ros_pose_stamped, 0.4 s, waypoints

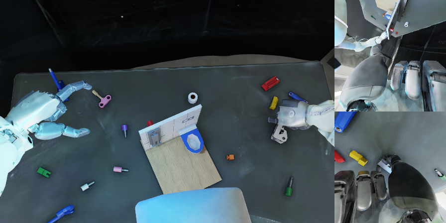R 469 -381 24, 19 -18 -96, -54 -84 5, 35, tips -44 -73 199, -40 -115 198, -20 -77 98, -1 -80 91, 17 -86 81. L 437 245 334, 10 -72 -69, 97 -8 23, 95, tips -62 47 198, -65 158 196, -20 75 101, 1 78 94, 18 84 83. Camera 176 51 1037, 33 -2 -94, -6 -100 0
right_pose: {position: {x: 0.4692, y: -0.3806, z: 0.0237}, orientation: {x: 0.951, y: -0.278, z: 0.119, w: 0.060}}
right_gripper: {position: 0.0354}
right_thumb: {thumb_x: -0.0437, thumb_y: -0.0734, thumb_z: 0.1995}
right_index: {index_x: -0.0400, index_y: -0.1151, index_z: 0.1982}
right_middle: {middle_x: -0.0203, middle_y: -0.0770, middle_z: 0.0981}
right_ring: {ring_x: -0.0006, ring_y: -0.0800, ring_z: 0.0913}
right_little: {little_x: 0.0169, little_y: -0.0863, little_z: 0.0809}
left_pose: {position: {x: 0.4370, y: 0.2446, z: 0.3340}, orientation: {x: 0.705, y: 0.588, z: -0.210, w: 0.336}}
left_gripper: {position: 0.0950}
left_thumb: {thumb_x: -0.0616, thumb_y: 0.0470, thumb_z: 0.1978}
left_index: {index_x: -0.0650, index_y: 0.1579, index_z: 0.1955}
left_middle: {middle_x: -0.0203, middle_y: 0.0754, middle_z: 0.1007}
left_ring: {ring_x: 0.0005, ring_y: 0.0777, ring_z: 0.0944}
left_little: {little_x: 0.0183, little_y: 0.0837, little_z: 0.0826}

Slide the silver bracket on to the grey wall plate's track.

right_pose: {position: {x: 0.4697, y: -0.3804, z: 0.0241}, orientation: {x: 0.951, y: -0.279, z: 0.120, w: 0.059}}
right_gripper: {position: 0.0000}
right_thumb: {thumb_x: -0.0392, thumb_y: -0.0832, thumb_z: 0.1955}
right_index: {index_x: -0.0372, index_y: -0.1077, index_z: 0.1955}
left_pose: {position: {x: 0.4370, y: 0.2448, z: 0.3338}, orientation: {x: 0.705, y: 0.588, z: -0.210, w: 0.337}}
